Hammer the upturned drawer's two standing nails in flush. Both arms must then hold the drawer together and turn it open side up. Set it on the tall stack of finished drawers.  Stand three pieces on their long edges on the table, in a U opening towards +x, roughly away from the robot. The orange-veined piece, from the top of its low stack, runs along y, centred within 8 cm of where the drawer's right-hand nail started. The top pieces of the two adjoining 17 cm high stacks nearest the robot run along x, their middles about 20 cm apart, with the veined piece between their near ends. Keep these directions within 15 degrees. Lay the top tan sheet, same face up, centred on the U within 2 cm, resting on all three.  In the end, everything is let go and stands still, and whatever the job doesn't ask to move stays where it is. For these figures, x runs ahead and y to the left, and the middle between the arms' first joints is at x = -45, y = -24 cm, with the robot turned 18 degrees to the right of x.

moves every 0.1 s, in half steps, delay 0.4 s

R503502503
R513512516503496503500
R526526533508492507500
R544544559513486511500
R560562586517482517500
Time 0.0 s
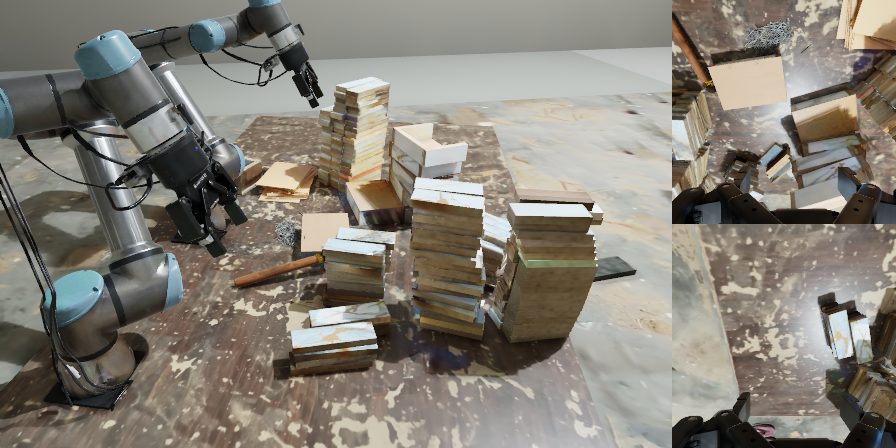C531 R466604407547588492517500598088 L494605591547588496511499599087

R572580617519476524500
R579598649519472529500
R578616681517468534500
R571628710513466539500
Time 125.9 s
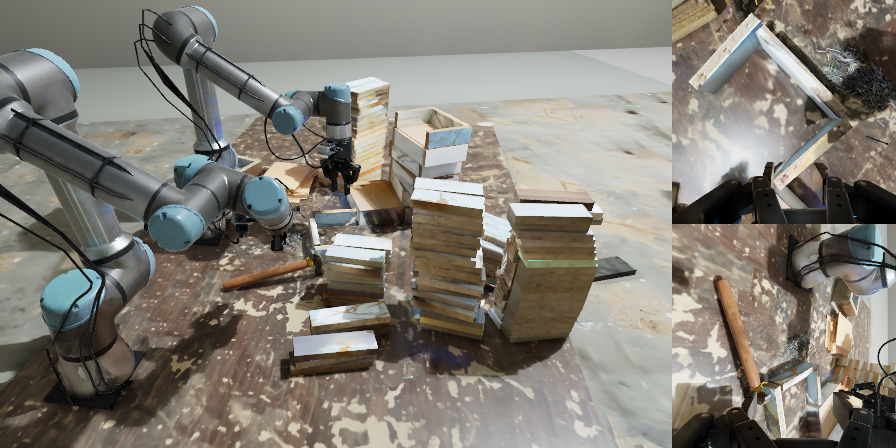C531 R473653502500565576500424565077 L508672598505600494413507548044

L352444701487376495500
L375456658489400496500
L347452663487388495500
L327450655488382493500
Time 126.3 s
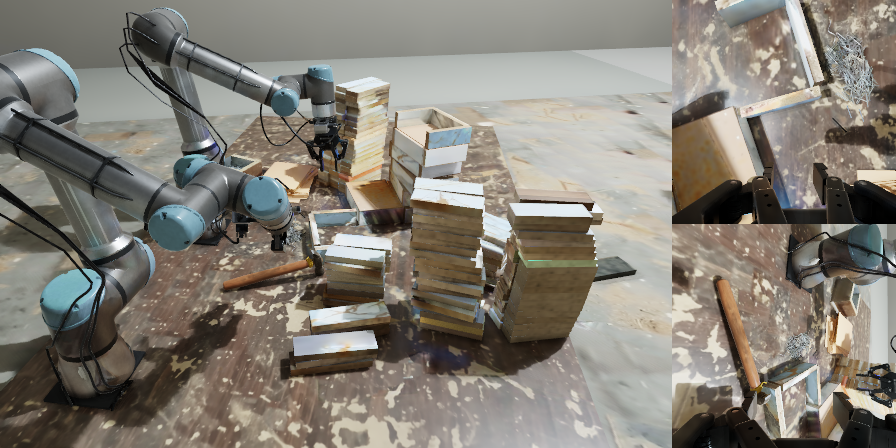C531 R473653502500565576500424565077 L499667620509599493401510511044

L301448654486370493500
L337458616488396493500
L329460603488396493500
L329462586488398491500
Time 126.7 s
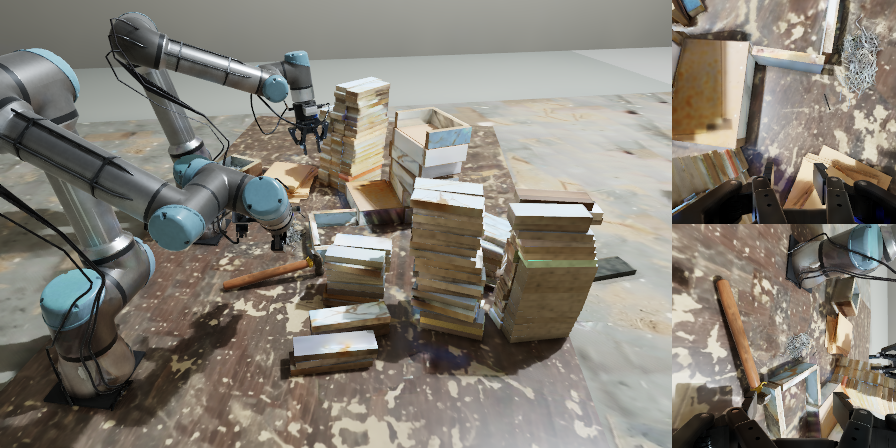C531 R473653502500565576500424565077 L483660641515599493407511465044

L323464575488396491500
L328466562488398491500
L344470546490410492500
L371476531492426493500
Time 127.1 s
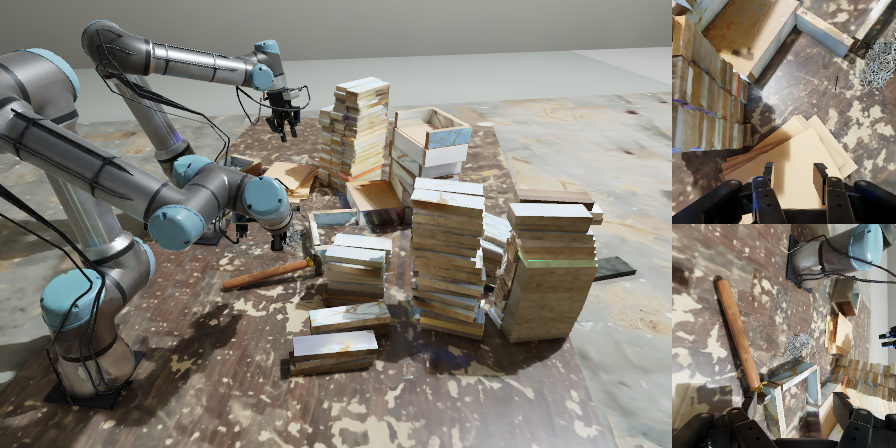C531 R473653502500565576500424565077 L460654659520598497437511423044

L403484519493446495500
L436490510495464496500
L464496506496480499500
L480500501498490499500
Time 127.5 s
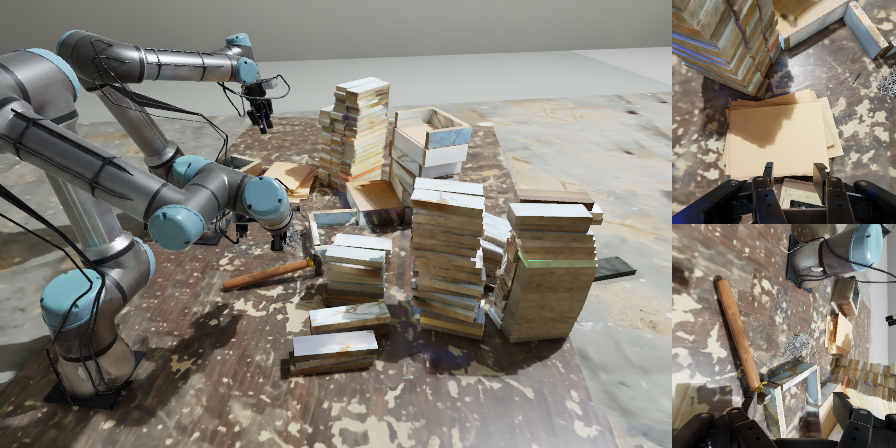C531 R473653502500564576500424564077 L442650666524597502469509405044

L491502501
L496502499
hold
hold
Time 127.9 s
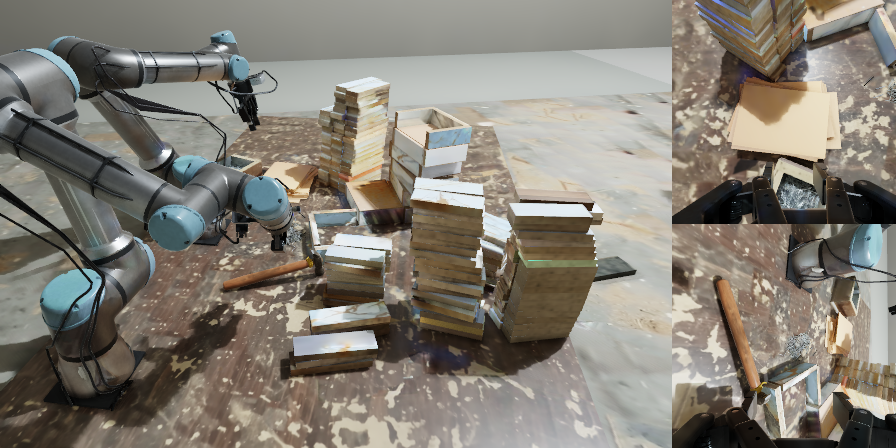C531 R473653502500565576500424564077 L433648667525597504487507401044

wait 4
L508524496500502504500
L523582483499508515500
L539654463500516528500
L545712442502522539500
L539732431507526545500
L525702434509524540500
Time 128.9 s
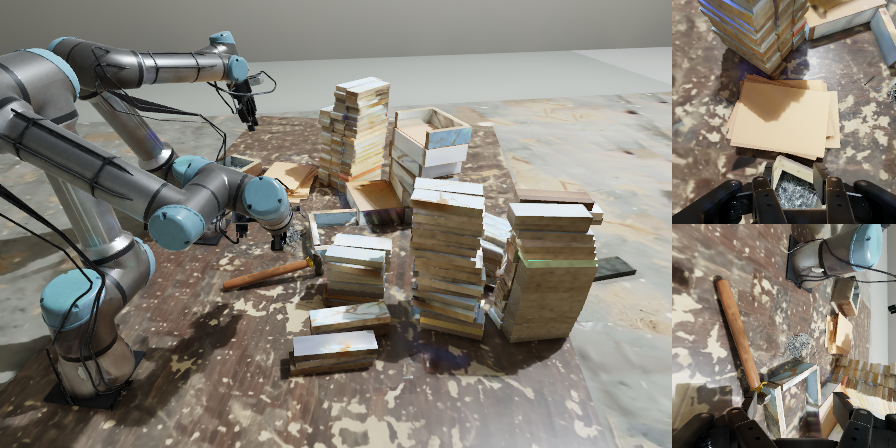C531 R473653502500565576500424564077 L433649667525597504488507401044

L512642451507518528500
L505586470506512517500
L502544484503506510500
L502520494
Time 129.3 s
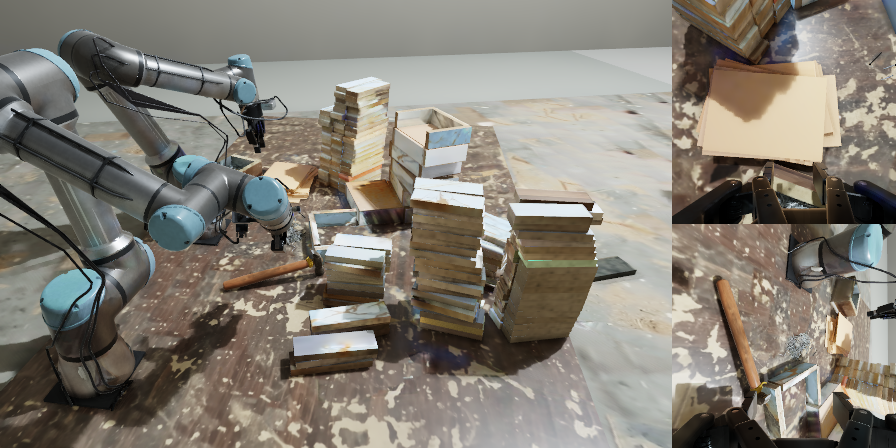C531 R473653502500565576500424565077 L438671661511599503480505402044

L501510498
L502504501
hold
hold
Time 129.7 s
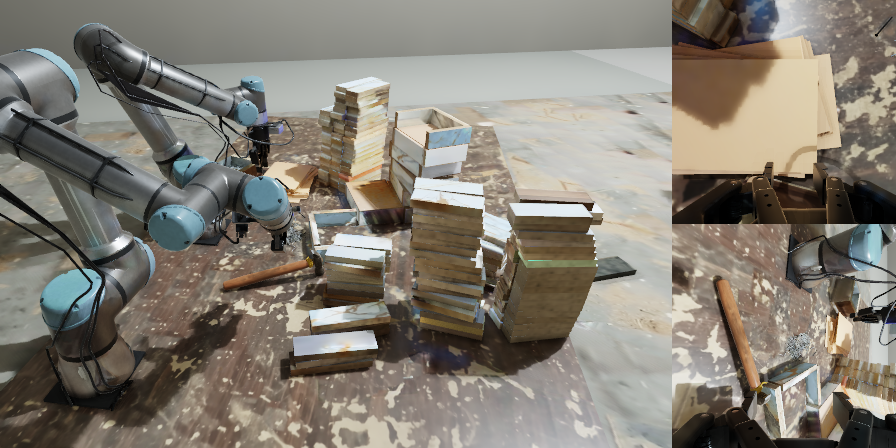C531 R473653502500565576500424565077 L439684657502600505474505404044

hold
hold
hold
L507502498500500500529
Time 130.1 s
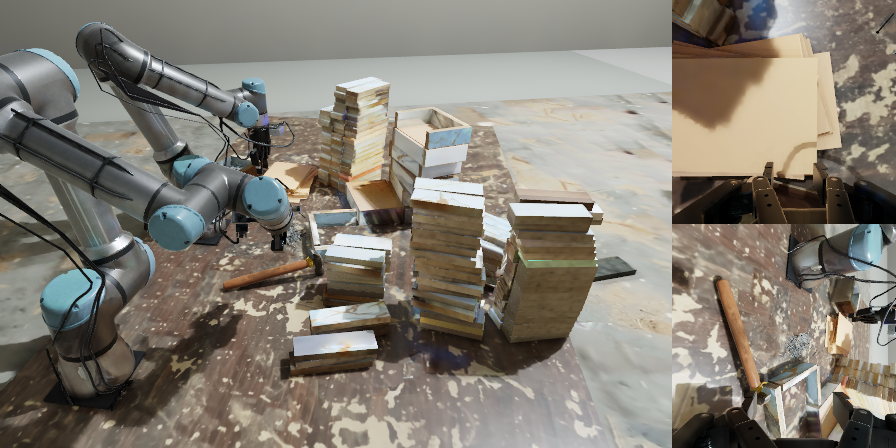C531 R473653502500565576500424565077 L439685656501600505473505404044

L512508496500500500529
L522514493500500500529
L529520490500500500529
L532526488500500500521
L535528487500500500507
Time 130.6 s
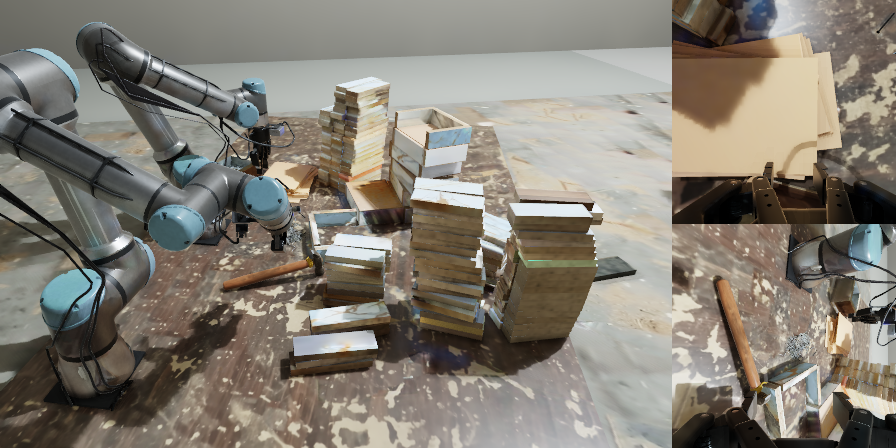C531 R473653502500565576500424565077 L439686656501600505473505404044

L535530485
L535530485
L535530485
L535528485
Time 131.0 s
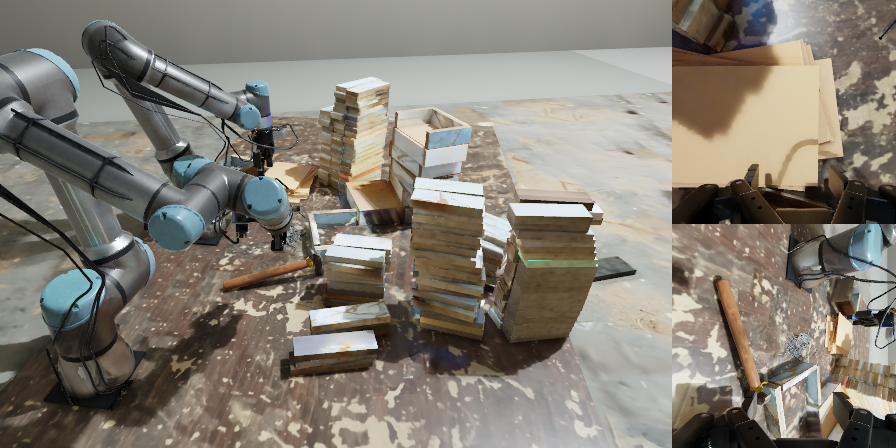C531 R473653502500565576500424565077 L442687656501600505473505404073

L528522489
L525522490
L522522491
L515518493
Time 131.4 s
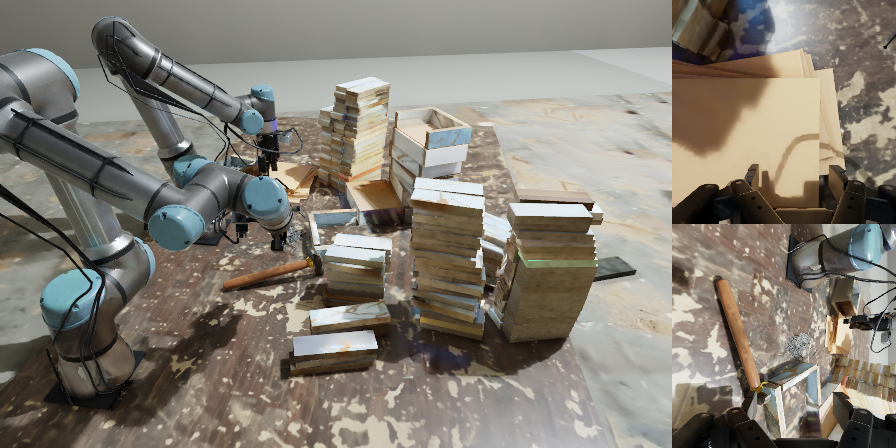C531 R473653502500565576500424565077 L447691654501600505473505404073

L510520495
L508520496
L503520497
L503520499
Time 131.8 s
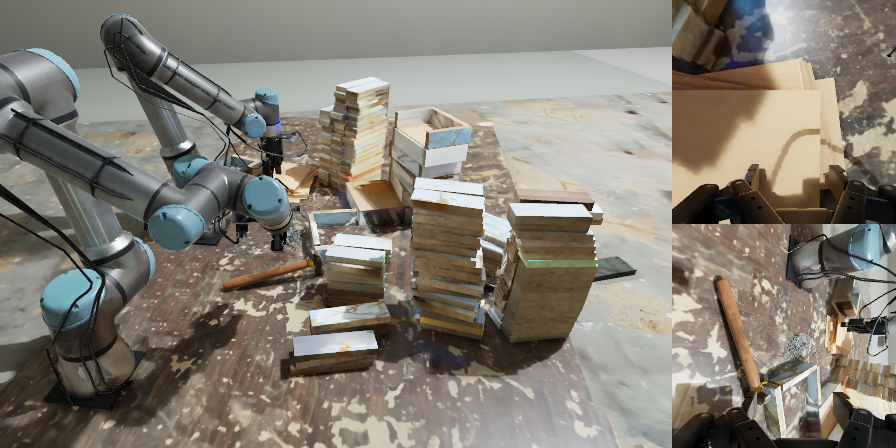C531 R473653502500565576500424565077 L450693653501600505473505404073

L501514498
L498510499
L499506502
L500504504
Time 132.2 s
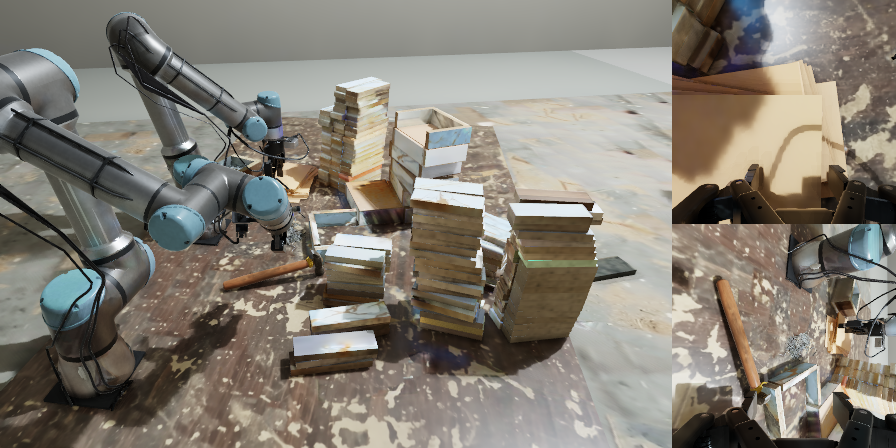C531 R473653502500565576500424565077 L451696653501600505473505404073

L501502509
L501502513
L502500511
L503500514
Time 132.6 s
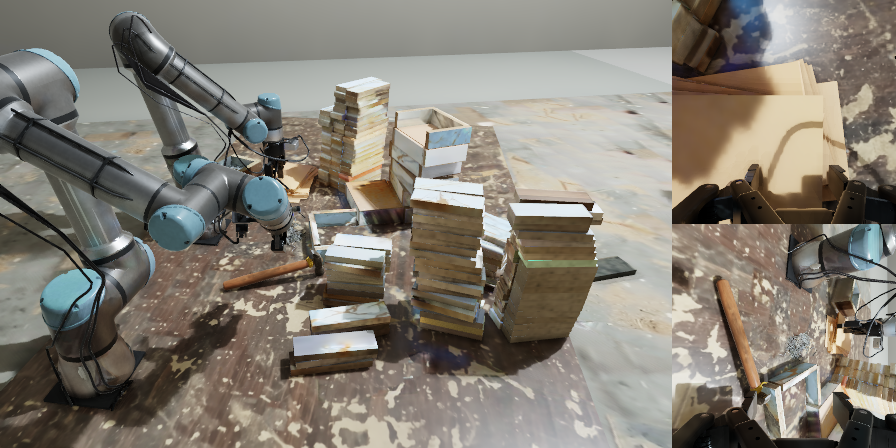C531 R473653502500565576500424565077 L451697652501600505473505404073

L504500512
L504500512
L502500511
L502500511
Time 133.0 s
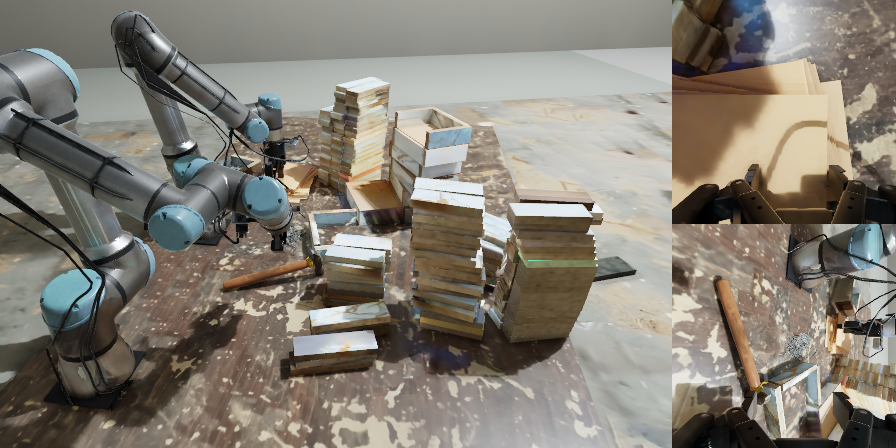C531 R473653502500565576500424565077 L452697654501600505473505404073

L503500510
L503500510
L503500510
L503500510
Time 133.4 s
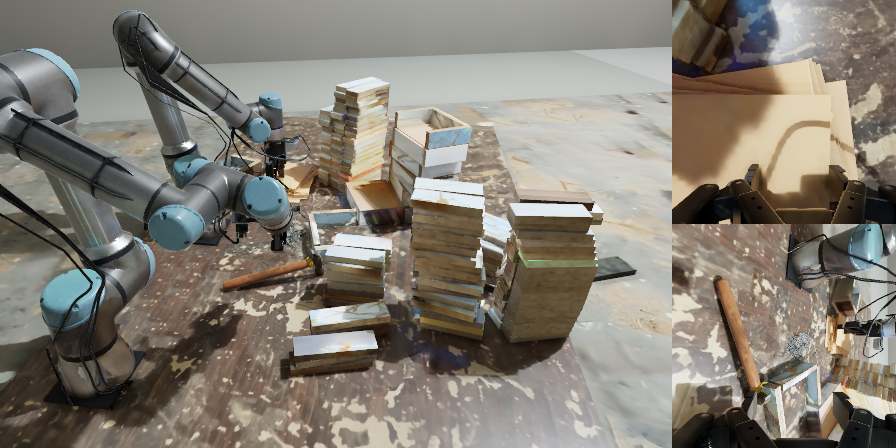C531 R473653502500565576500424565077 L452697655501600505473505404073

L502500507
L502500507
L502500507
L502500507
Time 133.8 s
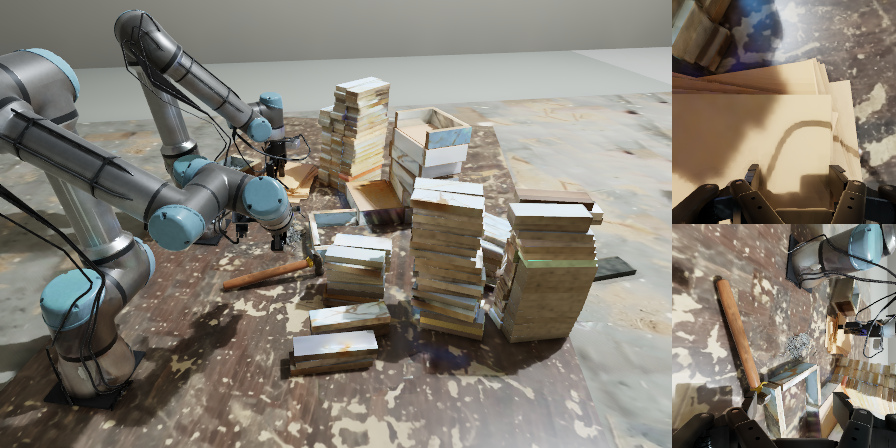C531 R473653502500565576500424565077 L452697656501600505473505404073

L502500507
L502500507
L502500507
L502500507
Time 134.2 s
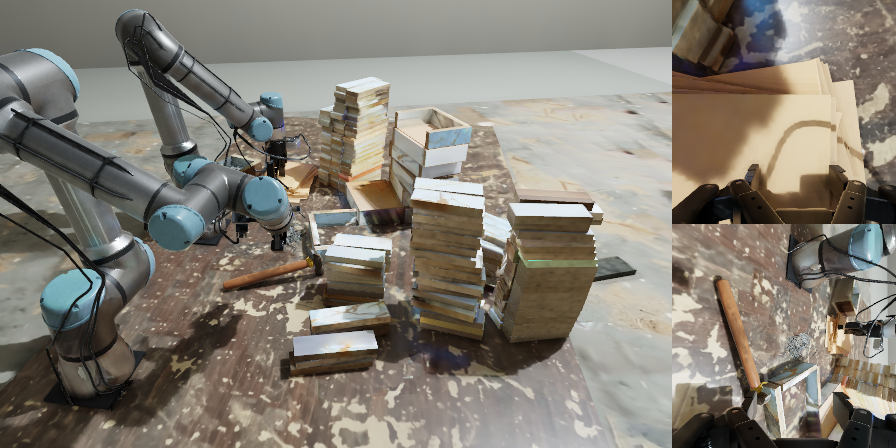C531 R473653502500565576500424565077 L453697657501600505473505404073

L502500507
L502500505
L500500504
hold
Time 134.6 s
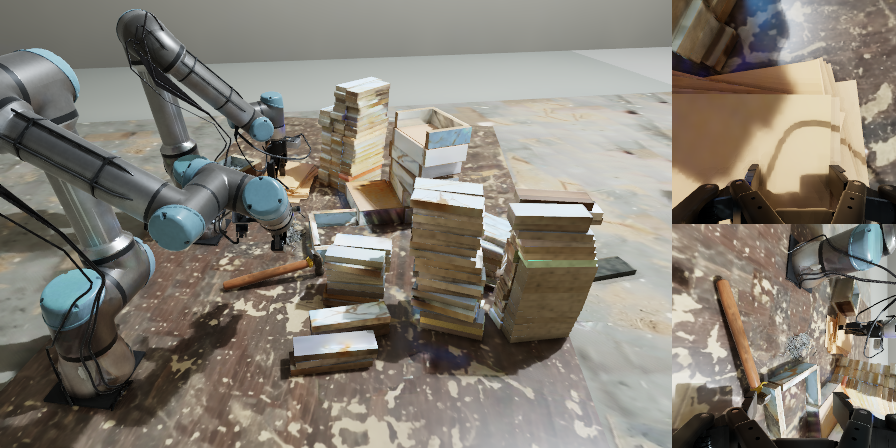C531 R473653502500565576500424565077 L453697658501600505473505404073

hold
hold
hold
hold
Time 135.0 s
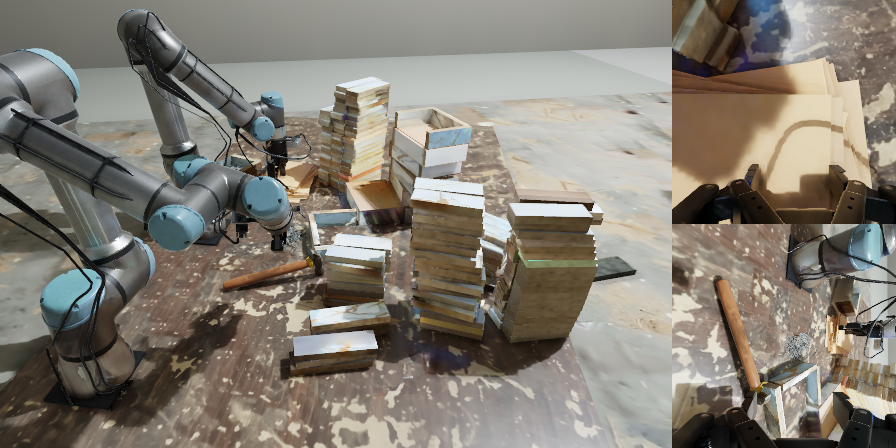C531 R473653502500565576500424565077 L453697659501600505473505404073

L503500503
L504500508
L506500517
L506500524
L508500529
L510500531
L509500533
L509500533
L509500533
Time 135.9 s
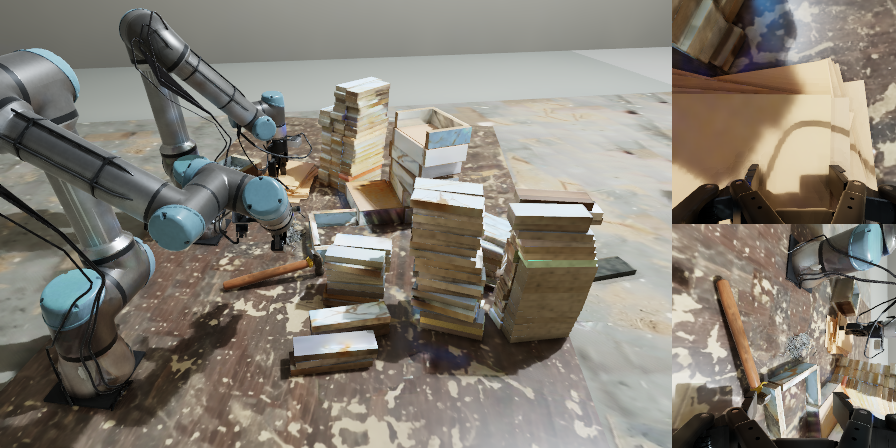C531 R473653502500565576500424565077 L453697661501600505473505404073

L511500534
L510500536
L510500536
L510500531
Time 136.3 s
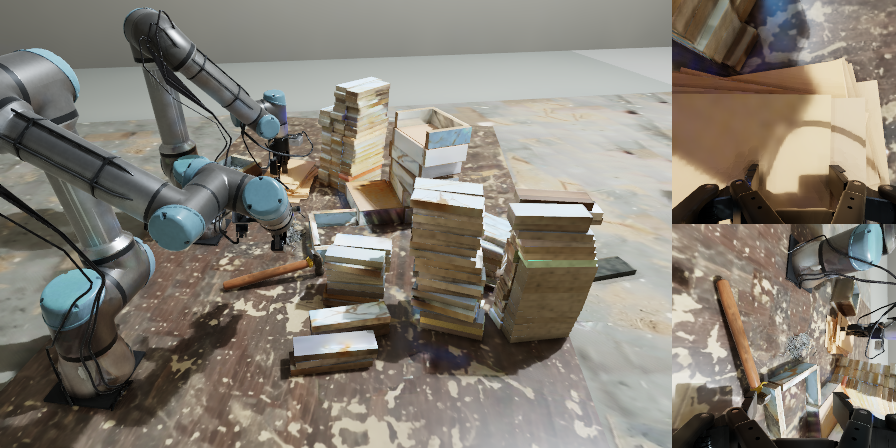C531 R473653502500565576500424565077 L455697665501600505473505404073

L507500526
L504494517
L503488510
L499478502500500500460
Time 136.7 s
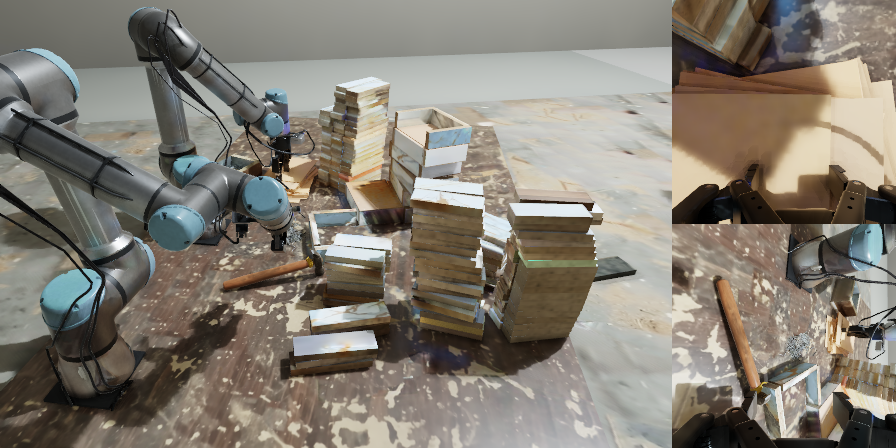C531 R473653502500565576500424565077 L456697669501600505473505404073

L494470498500500500460
L493464497500500500460
L490460498
L490458498500500500465
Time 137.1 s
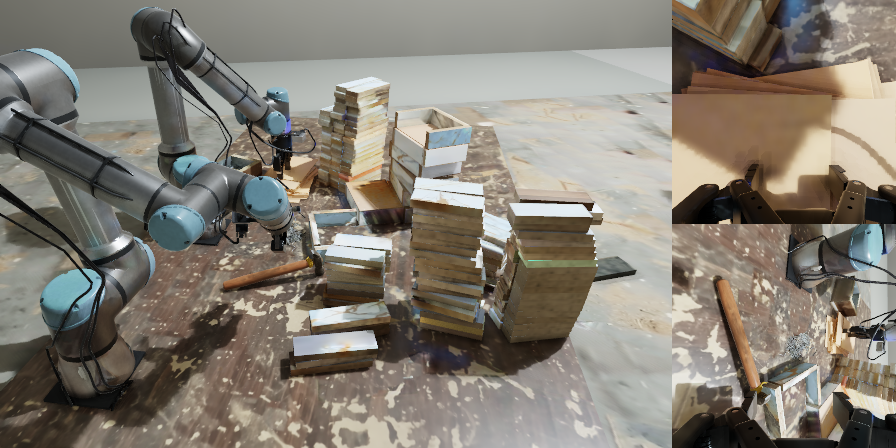C531 R473653502500565576500424565077 L457697671501600505473505404073

L489458500500500500479
L487458500500500500493
L487458500
L487462500
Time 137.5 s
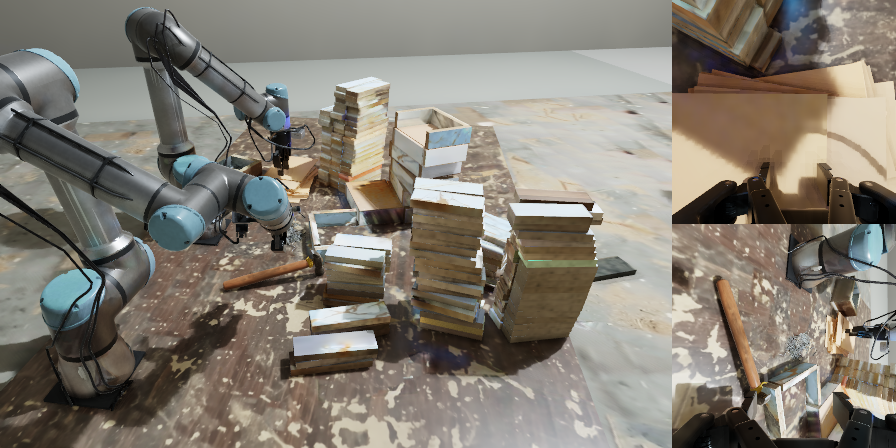C531 R473653502500565576500424565077 L456693671501600505473505404044

L489464500
L493474502
L496482500
L498490499
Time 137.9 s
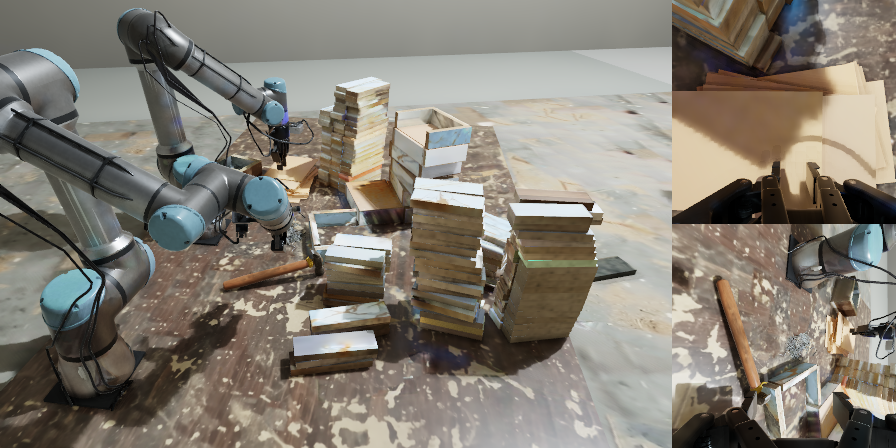C531 R473653502500565576500424565077 L454687671501600505473505404030

L498494499
hold
hold
hold
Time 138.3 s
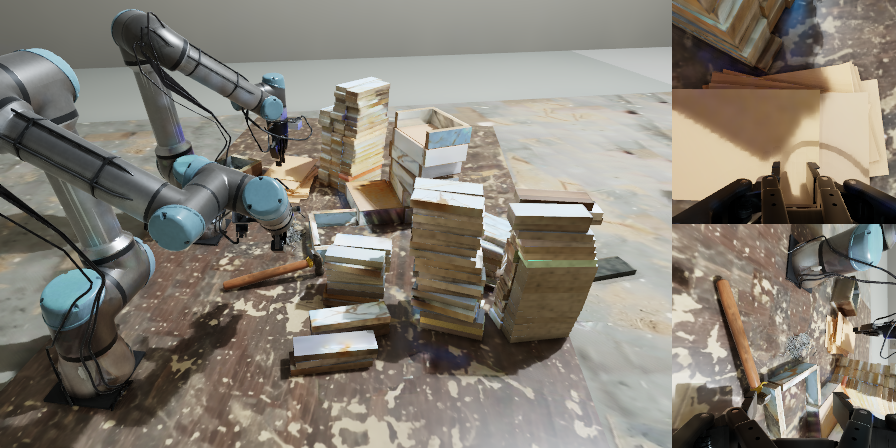C531 R473653502500565576500424565077 L454685671501600505473505404030

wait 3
L499502502498494499500
L496504509489480494500
L494508521478458485500
L490510539464434476500
L486508561451410465500
L480502587441392457500
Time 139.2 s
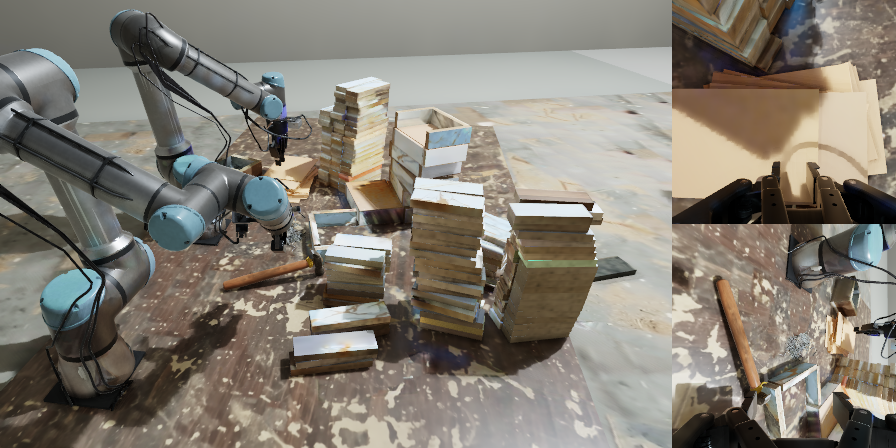C531 R473653502500565576500424565077 L453684671501600505474505404030

L469494610435380450500
L457486631433374445500
L442478645436376444500
L430472647441386446500
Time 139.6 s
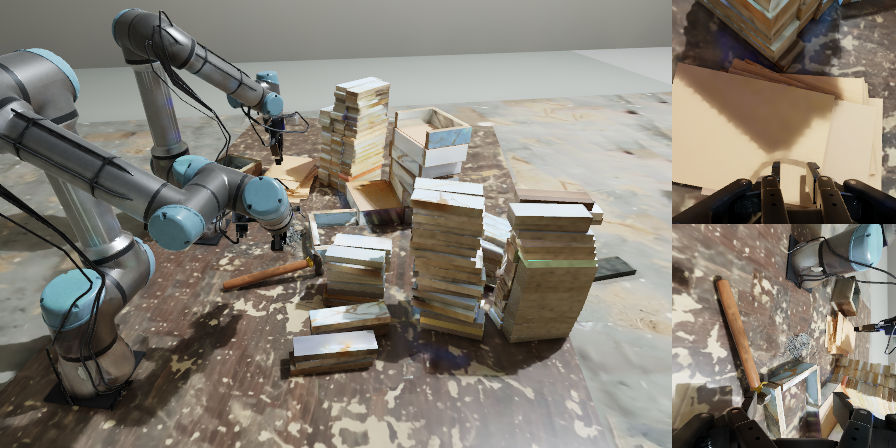C531 R473653502500565576500424565077 L452685675510599493497493400030

L427470633450402451500
L435476606463426463500
L454484571476452474500
L471490543487472484500
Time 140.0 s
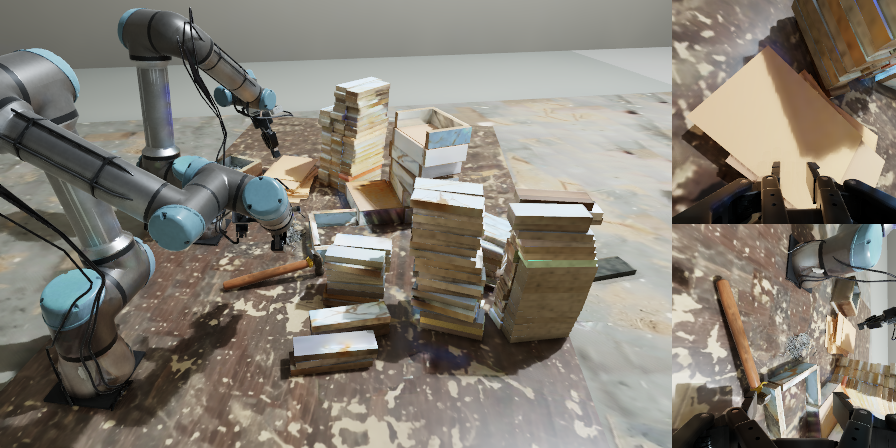C531 R473653502500565576500424565077 L447683691543588479545460420030

L485496522493486491500
L492500510497494497500
L496502505
hold
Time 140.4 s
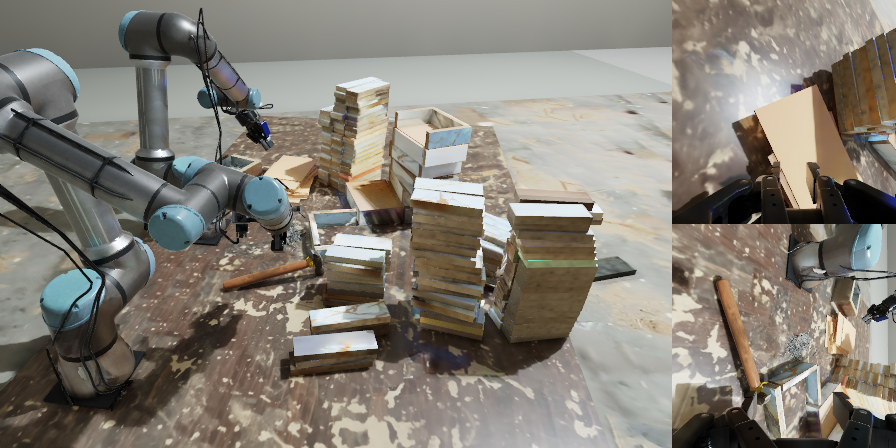C531 R473653502500565576500424565077 L440680703561577482558442443030

hold
hold
L507508505493496495500
L522528517477486483500
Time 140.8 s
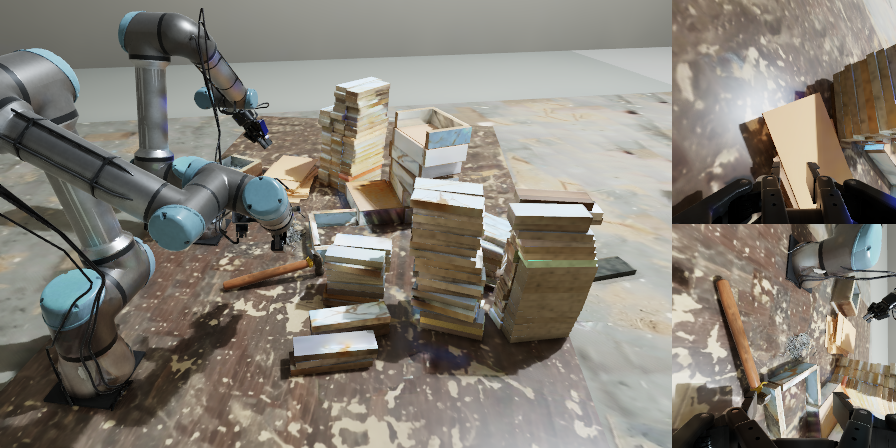C531 R473653502500565576500424565077 L439680704562576483558440445030

L537552533455472466500
L546572549437460453500
L542582558429454446500
L532572552437460451500
L519552539453470465500
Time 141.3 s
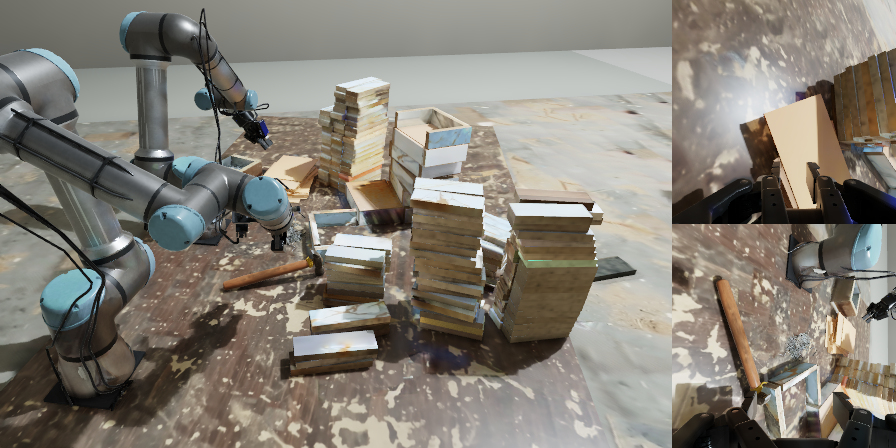C531 R473653502500565576500424565077 L440681705565574481558437449030

L510532525472482479500
L504516512485490488500
L502508505493496495500
L501504503
